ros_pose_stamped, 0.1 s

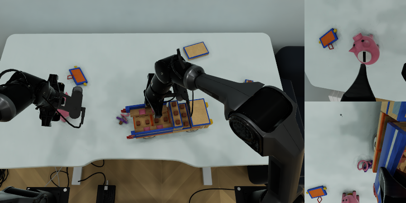R 305 11 129, -4 27 -96, -99 -15 -1, 6. L 280 286 188, 25 6 -97, -97 8 -24, 58. Camera -3 6 854, 40 -1 -92, 0 -100 1
right_pose: {position: {x: 0.3053, y: 0.0112, z: 0.1295}, orientation: {x: -0.753, y: 0.644, z: 0.102, w: 0.091}}
right_gripper: {position: 0.0059}
left_pose: {position: {x: 0.2798, y: 0.2858, z: 0.1882}, orientation: {x: -0.677, y: 0.725, z: -0.061, w: 0.112}}
left_gripper: {position: 0.0584}

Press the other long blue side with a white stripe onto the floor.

right_pose: {position: {x: 0.3074, y: 0.0064, z: 0.1256}, orientation: {x: -0.754, y: 0.643, z: 0.101, w: 0.089}}
right_gripper: {position: 0.0000}
left_pose: {position: {x: 0.2798, y: 0.2861, z: 0.1881}, orientation: {x: -0.677, y: 0.725, z: -0.060, w: 0.113}}
left_gripper: {position: 0.0585}
